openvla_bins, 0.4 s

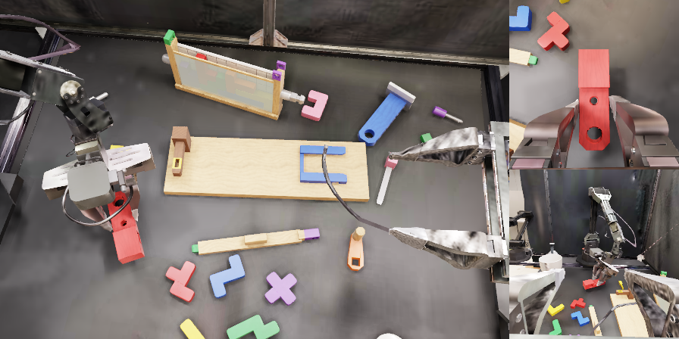R 141 22 427, -99 -9 9, 11 -92 38, 72. L -203 75 684, 14 80 58, -95 28 -16, 33. Camera 699, -1 -43 -90

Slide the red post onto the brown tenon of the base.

128 128 128 128 128 128 255 128 128 127 127 128 128 0
